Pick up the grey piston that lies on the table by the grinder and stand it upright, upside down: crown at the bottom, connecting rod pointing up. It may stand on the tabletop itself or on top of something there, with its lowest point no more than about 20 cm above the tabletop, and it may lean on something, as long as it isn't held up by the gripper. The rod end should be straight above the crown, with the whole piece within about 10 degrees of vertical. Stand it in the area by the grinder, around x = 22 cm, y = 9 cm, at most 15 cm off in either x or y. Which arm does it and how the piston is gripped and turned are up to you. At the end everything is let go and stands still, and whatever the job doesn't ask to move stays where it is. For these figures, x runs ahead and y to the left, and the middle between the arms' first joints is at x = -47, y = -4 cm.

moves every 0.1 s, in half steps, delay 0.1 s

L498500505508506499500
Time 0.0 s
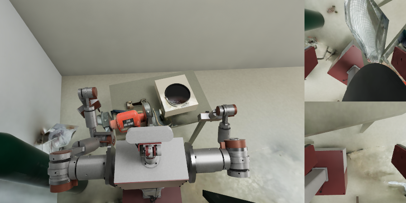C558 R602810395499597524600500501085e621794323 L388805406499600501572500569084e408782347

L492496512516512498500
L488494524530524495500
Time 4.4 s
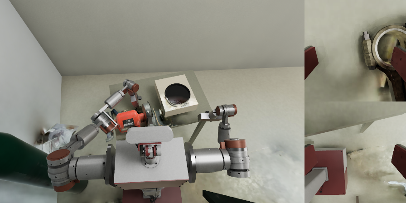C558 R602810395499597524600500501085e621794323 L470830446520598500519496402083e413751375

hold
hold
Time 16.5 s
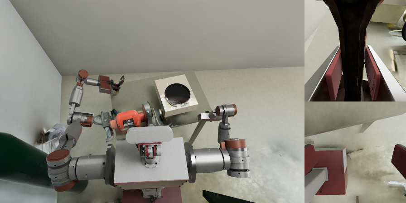C558 R602810395499597524600500501085e621794323 L434794466583553517526491404023e375751372

hold
L504500499501500497490e500500500
L513506495503502492490e500508496
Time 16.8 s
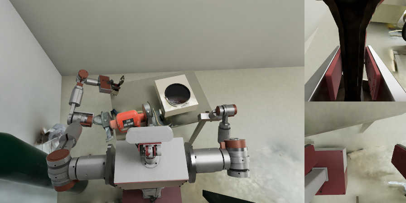C558 R602810395499597524600500501085e621794323 L434794467584552517525491404023e375751372

L524512491507502485490e500518489
L532514488510500477490e497530480
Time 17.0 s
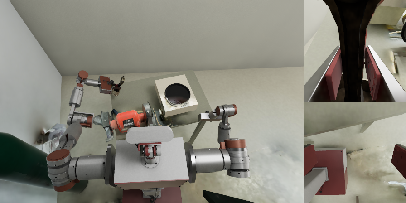C558 R602810395499597524600500501085e621794323 L436795466587546518524493403023e375753371

L534518487513498472490e496538474
L530522489514494469490e497542469
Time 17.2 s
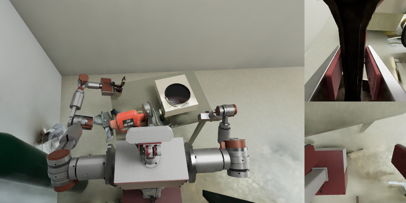C558 R602810395499597524600500501085e621794323 L440797464591536521524495403023e374757368

L522524492516488468490e495548463
L512526493514482469490e495550459
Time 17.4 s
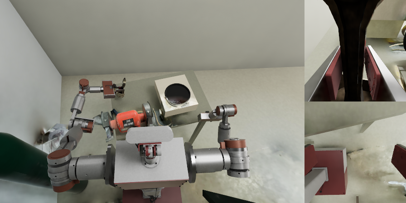C558 R602810395499597524600500501085e621794323 L443799464594523527528499404023e374762364

L499530498512478470490e495548457
L487534500512474474490e497542458
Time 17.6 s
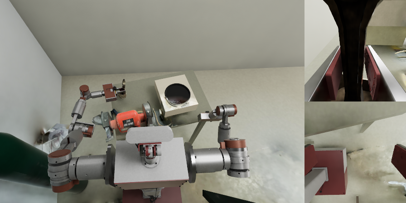C558 R602810395499597524600500501085e621794323 L443802464593510535536501407023e373768359

L477540502509472478490e496542456
L471544502506472483490e498536460
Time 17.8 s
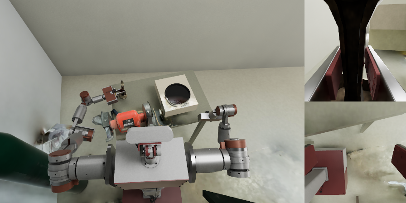C558 R602810395499597524600500501085e621794323 L441806464589501546546501411023e373772355

L469542503503474486490e497532463
L468538501501476491490e496526467
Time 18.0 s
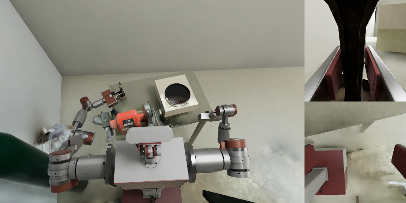C558 R602810395499597524600500501085e621794323 L437811465583496555555501417023e372776351

L475530501500482494490e496522472
L484520497499490496490e500510487
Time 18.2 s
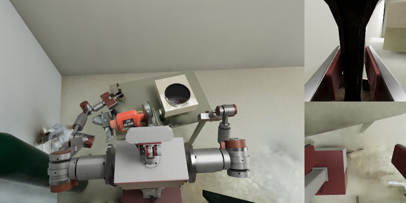C558 R602810395499597524600500501085e621794323 L434814465579494561561499421023e372778348

L496506500e500504494
hold
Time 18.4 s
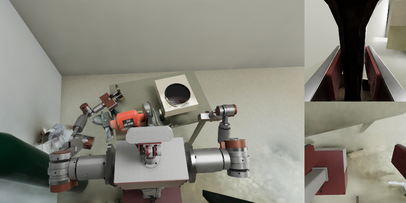C558 R602810395499597524600500501085e621794323 L433815465578494563563499422023e372778347

hold
hold
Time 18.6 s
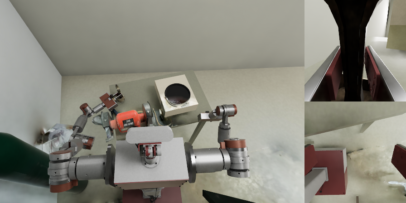C558 R602810395499597524600500501085e621794323 L433815465578494563563499422023e372778347

hold
L502506499
L502514499
L500516500
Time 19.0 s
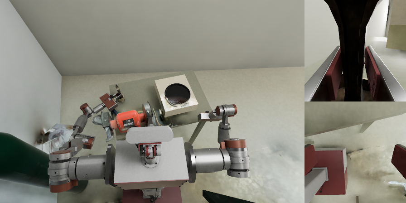C558 R602810395499597524600500501085e621794323 L433817465578494563563498422023e373778348

L500514500
L501510502
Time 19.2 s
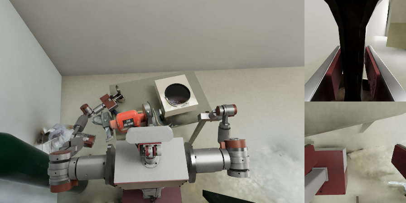C558 R602810395499597524600500501085e621794323 L433818465578494563563499422023e374777350

L501510502
L500506500
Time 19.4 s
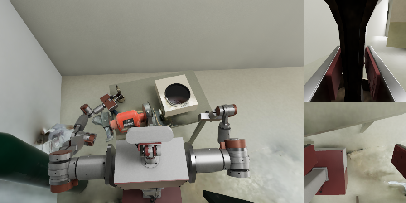C558 R602810395499597524600500501085e621794323 L433818465578493562562499422023e375776352

L500506500
L500506500
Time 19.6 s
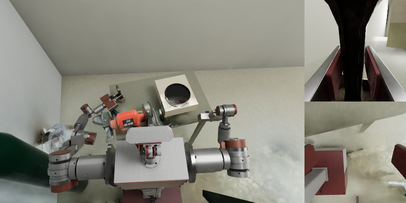C558 R602810395499597524600500501085e621794323 L433818465578492562562499422023e376775353

hold
hold
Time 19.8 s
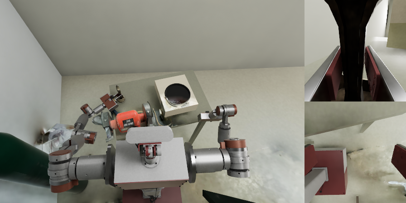C558 R602810395499597524600500501085e621794323 L433818465578492562562499422023e376774353

hold
L499502498500500500526
L499502498500500500526
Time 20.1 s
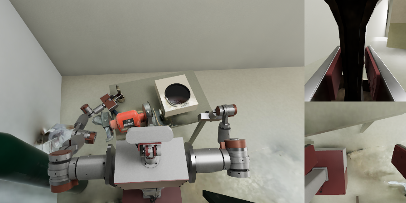C558 R602810395499597524600500501085e621794323 L433818465578492562563499422032e376774353

L485500489500500500516
L470500477
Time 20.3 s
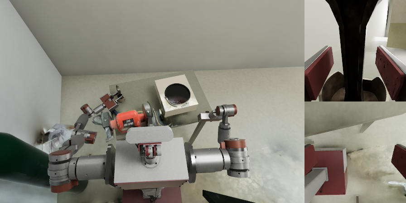C558 R602810395499597524600500501085e621794323 L433818465578492562562499422048e374776351

L443492462
L425478454
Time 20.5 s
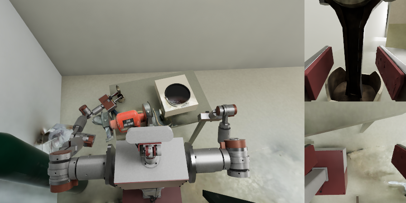C558 R602810395499597524600500501085e621794323 L427816461578492562562499422048e369779345

L435468465
L451456482
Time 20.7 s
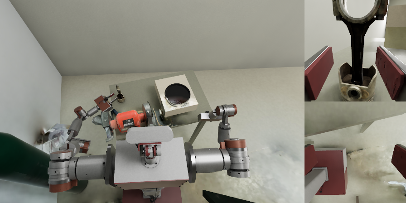C558 R602810395499597524600500501085e621794323 L419814457578493563563498422048e363781338

L470466494
L484480497
